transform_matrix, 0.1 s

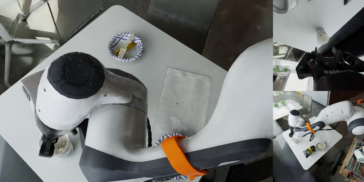R 771 375 214, 36 18 -91, -43 90 1, 70. Camera 503 401 765, 23 -39 -89, -86 -51 1
matrix: -0.828 -0.426 0.363 0.771 -0.388 0.905 0.177 0.375 -0.404 0.006 -0.915 0.214; gripper: 0.070

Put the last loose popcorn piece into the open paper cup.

done
